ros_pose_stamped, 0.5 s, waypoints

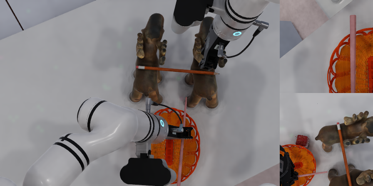R 382 -201 219, 7 11 -99, 77 -64 -1, 24. L 285 -109 82, -10 -47 -88, 49 74 -45, 5. Camera 141 74 1002, 29 -15 -95, -46 -89 0
right_pose: {position: {x: 0.3819, y: -0.2015, z: 0.2194}, orientation: {x: -0.903, y: -0.424, z: -0.054, w: 0.033}}
right_gripper: {position: 0.0239}
left_pose: {position: {x: 0.2847, y: -0.1094, z: 0.0816}, orientation: {x: 0.260, y: 0.933, z: -0.248, w: 0.016}}
left_gripper: {position: 0.0052}

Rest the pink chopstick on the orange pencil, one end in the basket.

right_pose: {position: {x: 0.3826, y: -0.2013, z: 0.2201}, orientation: {x: -0.904, y: -0.424, z: -0.054, w: 0.034}}
right_gripper: {position: 0.0241}
left_pose: {position: {x: 0.2927, y: -0.1122, z: 0.1172}, orientation: {x: 0.260, y: 0.933, z: -0.248, w: 0.020}}
left_gripper: {position: 0.0000}
